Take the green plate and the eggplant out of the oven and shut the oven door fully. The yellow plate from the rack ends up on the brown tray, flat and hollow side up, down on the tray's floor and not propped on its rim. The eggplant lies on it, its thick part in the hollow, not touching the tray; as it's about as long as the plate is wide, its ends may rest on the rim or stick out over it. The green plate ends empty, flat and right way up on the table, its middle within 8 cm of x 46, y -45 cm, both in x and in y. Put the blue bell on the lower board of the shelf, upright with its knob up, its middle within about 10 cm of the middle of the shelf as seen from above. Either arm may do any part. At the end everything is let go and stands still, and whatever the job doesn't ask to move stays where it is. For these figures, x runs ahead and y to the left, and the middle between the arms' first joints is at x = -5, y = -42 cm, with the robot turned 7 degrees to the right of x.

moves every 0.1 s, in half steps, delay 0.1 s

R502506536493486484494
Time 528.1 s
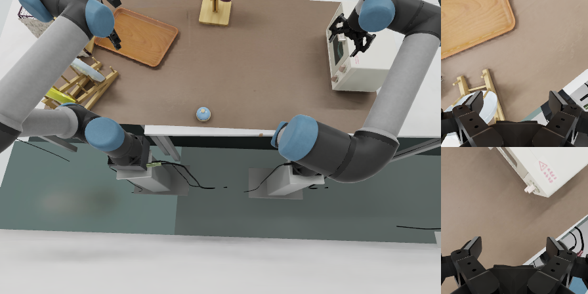C574 R614680396501600498571498430085 L401681402498600499571501429085

R502514570486472467494
R502522612477456449485
R503526626475450441490
R504528640472446437482
R504528638472444437491
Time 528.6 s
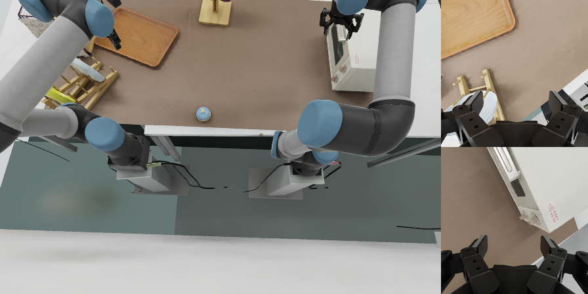C574 R615684419540591489582460459069 L401681402498600499571501429085

R503524632473448441484
R503524626475450443492
R501518596482462457489
R500516570486472469500
R500508532493488486500
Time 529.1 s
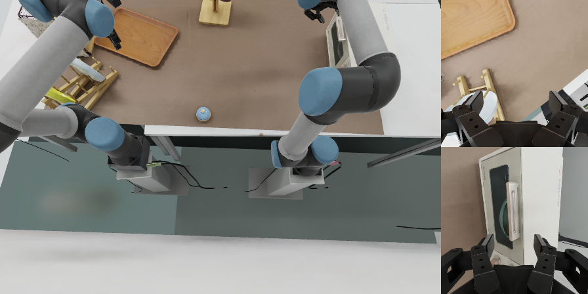C574 R616688444574567496566425495050 L401681402498600499571501429085

R499506514496496494500
hold
hold
hold
hold
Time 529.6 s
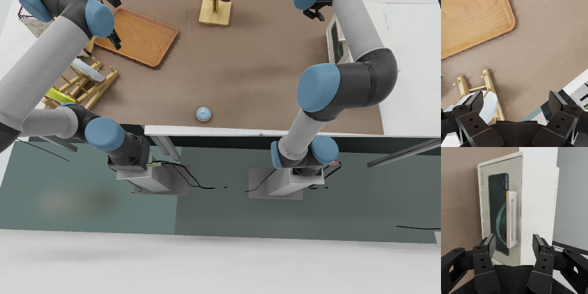C574 R616689446576565496565424497050 L401681402498600499571501429085

R530506498
R562512498
R596516497
R606516494
R598520492
R584524493
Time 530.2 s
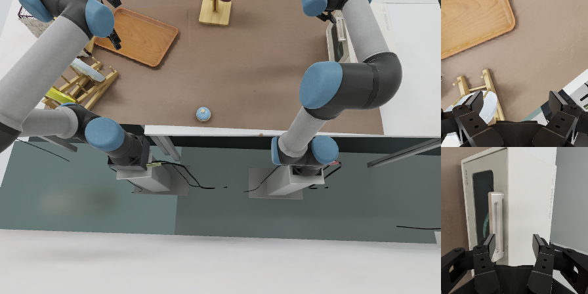C574 R634692446576565496565424498050 L401681402498600499571501429085

R550530495
R526532495
R504526496
R500518496
R498514498
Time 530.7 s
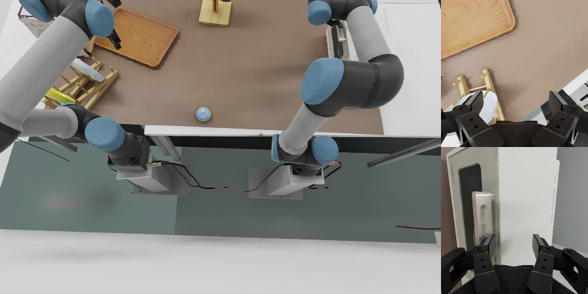C574 R640698445576565496565424497050 L401681402498600499571501429085

R496516498
R494516498
R492516498
R486518499
R480520499
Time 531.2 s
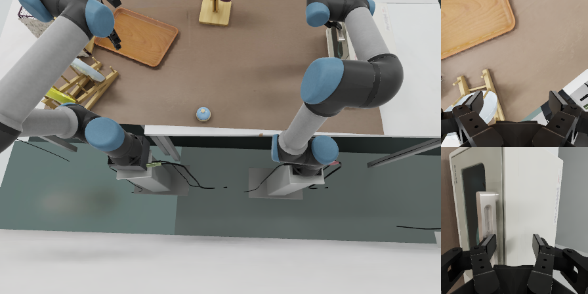C574 R639700445576565496565424497050 L401681402498600499571501429085

R468522500
R460524500
R446530499
R440532501
R436540502
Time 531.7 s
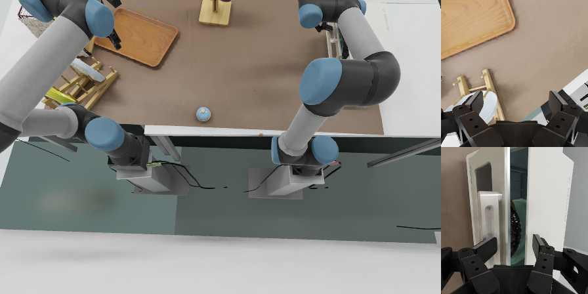C574 R629705446576565496565424497050 L401681402498600499571501429085

R436546504
R440556501
R444562501
R454568501
R458572500
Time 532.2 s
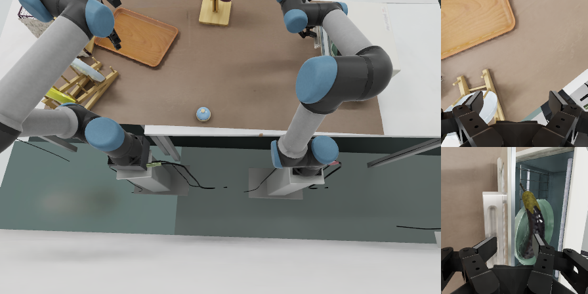C574 R616717447576565496565424497050 L401681402498600499571501429085

R466576500
R472578500
R482576499
R488574497
R494566496
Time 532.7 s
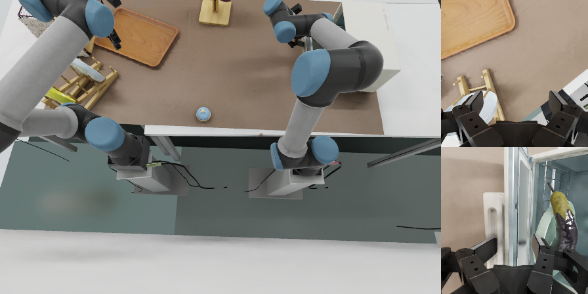C574 R610733447576565496565424497050 L401681402498600499571501429085

R498562496
R484544497
R466530498
R450500501
R446478501
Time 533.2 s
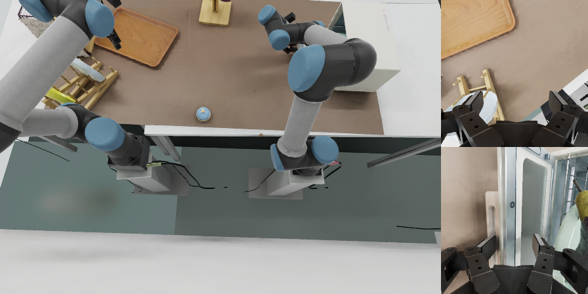C574 R605741447576565496565424497050 L401681402498600499571501429085

R465438492500498506500
R489410483499494512500
R524406459496482530489
R545420441494472544489
R558434429493468554480
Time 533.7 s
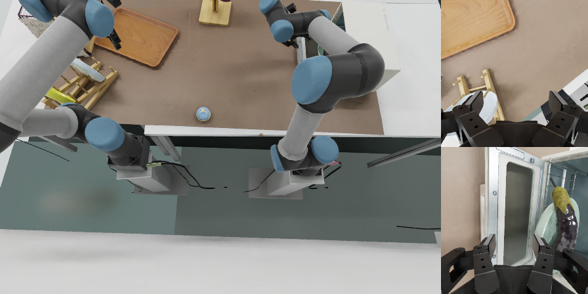C574 R604725441565576501576435506039 L401681402498600499571501429085

R560436430493468554491
R547452443494476542487
R536464458496482532500
R517484477499492514500
R509494487498496506500
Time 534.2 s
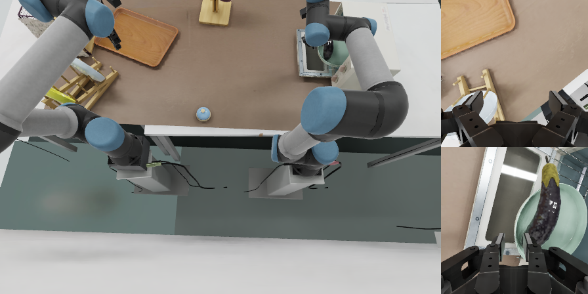C574 R613714430537593507590462524026 L401681402498600499571501429085

R502500496
hold
hold
hold
R503510516502522500500
R506520534504544500500
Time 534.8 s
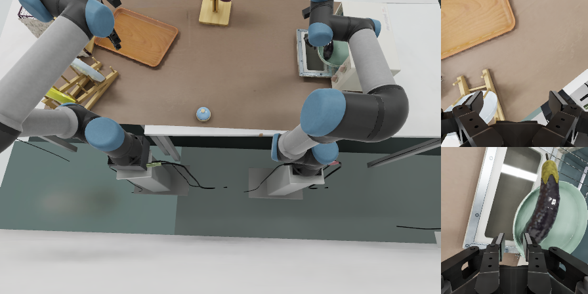C574 R614715430537593506590462522026 L401681402498600499571501429085

R509536550504560500500
R511542549504562500500
R516554531502540500500
R523560513500518498500
R522552499
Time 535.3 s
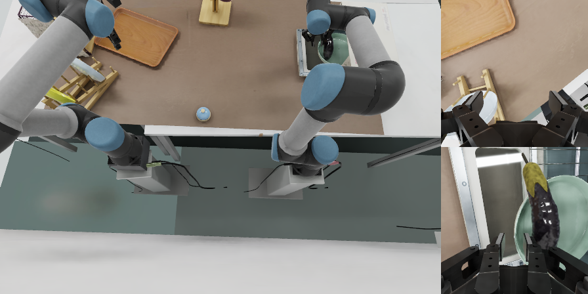C574 R617725438538592495591462486026 L401681402498600499571501429085

R518542499
R510522499500500500475
R504512500500500500475
R500504500500500500475
R500504498500500500489
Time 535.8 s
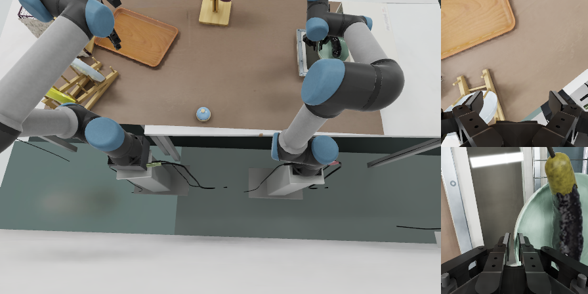C574 R619730438538592495591461486004 L401681402498600499571501429085

hold
hold
hold
R486492501498500502496
R470480502500500504496
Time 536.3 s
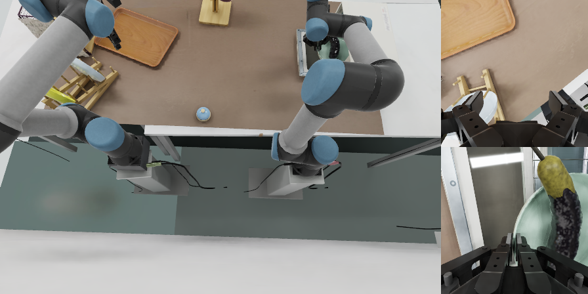C574 R619730438538592494591462486004 L401681402498600499571501429085

R440480503500500506496
R418488505500500508496
R394494506500500508496
R384496507502500508496
R372498505502496506496
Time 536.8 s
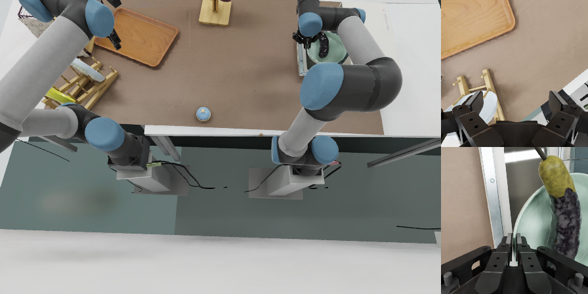C574 R600727439533594494593467486004 L401681402498600499571501429085

R364502506500494506496
R358506500500486502496
R358508496500482500496
R357510492500480500496
R357510492500480500496
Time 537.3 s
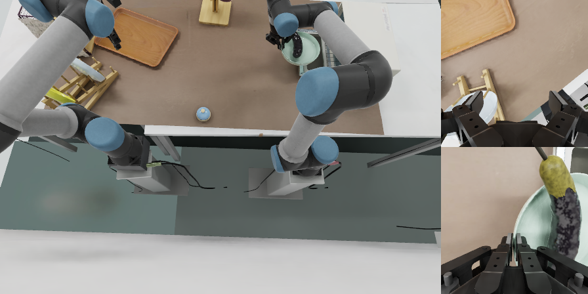C574 R569729438531595498595469496004 L401681402498600499571501429085

R355510492500480500496
R355510492502478500496
R357510492500478500496
R357510490500478500496
R355510492500480500496
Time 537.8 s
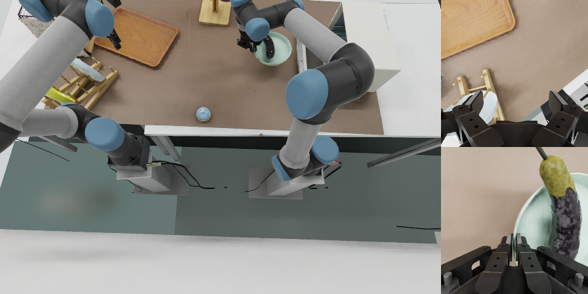C574 R536731436531595503594469512004 L401681402498600499571501429085

R355510490500480500496
R357512492500480500496
R361512490500480500496
R369518491500482500496
R373522491500484500496
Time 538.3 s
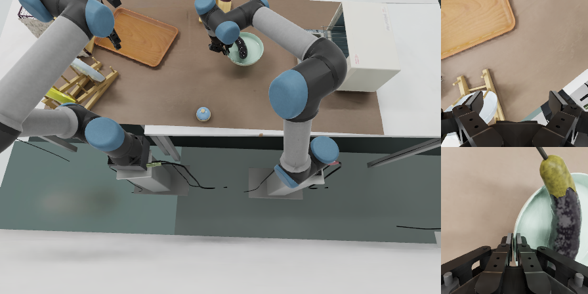C574 R505734434530595508591469526004 L401681402498600499571501429085

R386526494500488500496
R395530494500490500496
R422526496500494500496
R442520497
R470510498
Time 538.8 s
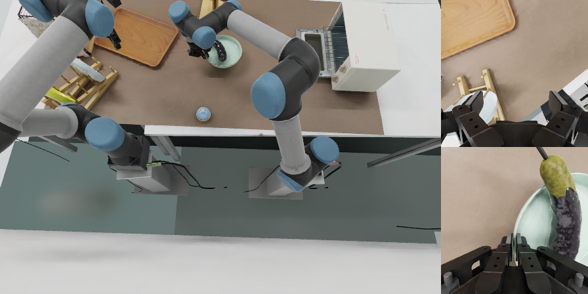C574 R484740434530595510589469532004 L401681402498600499571501429085

R486504497
R496500498
R496500498
R496500498
R496500498
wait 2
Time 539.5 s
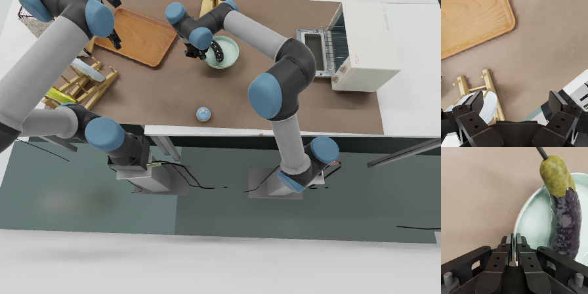C574 R482740433530595510589469532004 L401681402498600499571501429085

hold
R500520500
R500538500
R500544500
R500534500
R500518500500498500526
R500510500500498500526
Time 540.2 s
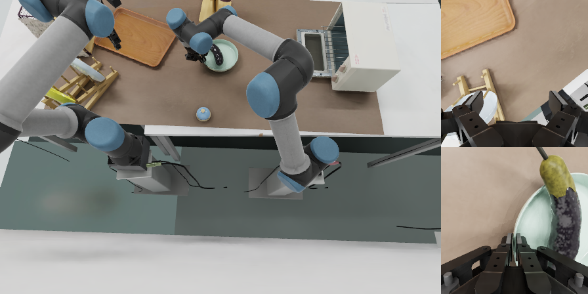C574 R482747434529595510589469532004 L401681402498600499571501429085

R502504500500498500526
R502502498500500500515
hold
hold
hold
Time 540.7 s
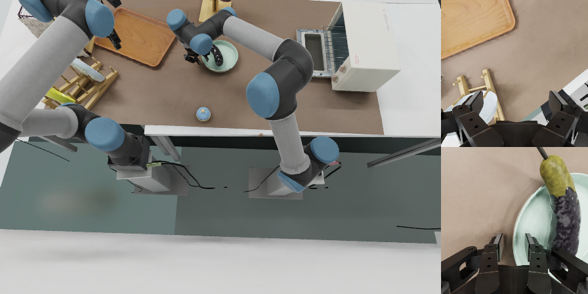C574 R482748433529595510589469533030 L401681402498600499571501429085

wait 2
R490468497
R482436493
R495404490502504496500
R517392487502506492500
R569406486503512484507
R607426486503514480507
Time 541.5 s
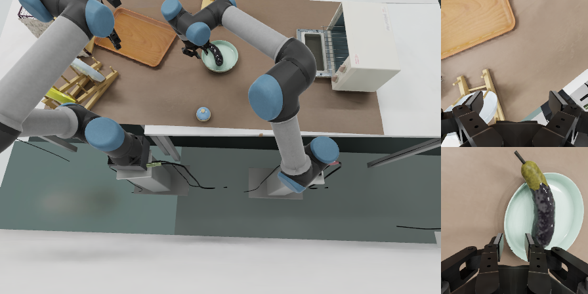C574 R485730431535593509589464530030 L401681402498600499571501429085

R640450488505518478511
R644456488505518478505
R648474488505516478507
R650484488505516478500
R650498490503516478505
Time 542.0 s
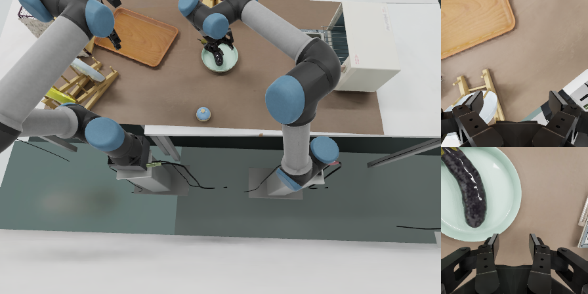C574 R517722427552585507583448517043 L401681402498600499571501429085

R650504490503516480500
R648514490503514482500
R648520490503512482500
R648524490503512482500
R648528490503512482500
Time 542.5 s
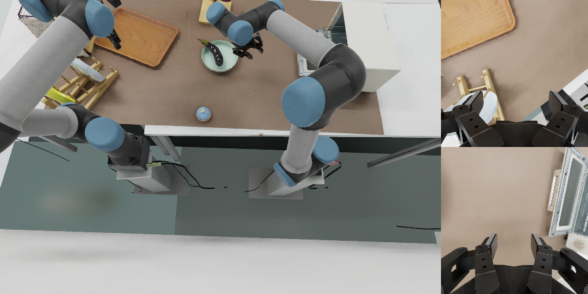C574 R551725425565576502576435507046 L401681402498600499571501429085

R648528488503514484500
R646530488503514484500
R636526490503512484500
R626526491503510486500
R594518493501508490500
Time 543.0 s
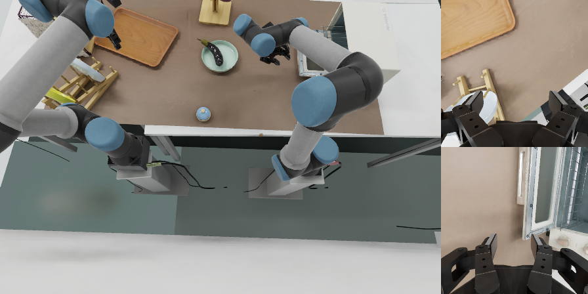C574 R582732422574567497567426499046 L401681402498600499571501429085

R568512494502506492500
R532504498
R516500501
R502498502
hold
